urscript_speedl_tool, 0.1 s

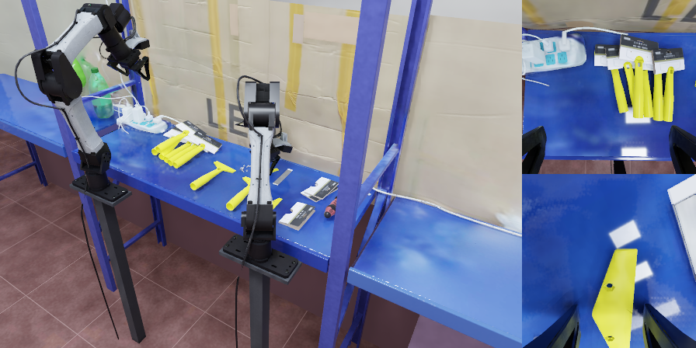R 17 736 1191, 3 100 1, 52 -1 -85, 49. L -429 445 1340, 26 88 40, 85 -1 -52, 97. Camera 749, 0 54 84, 100 0 0

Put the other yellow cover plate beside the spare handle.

speedl(in_tool([0.000, 0.000, 0.000, 0.00, 0.00, 0.00]), a=5) # right
rq_move(127) # right
speedl(in_tool([0.000, 0.000, 0.000, 0.00, 0.00, 0.00]), a=5) # left
rq_move(0) # left
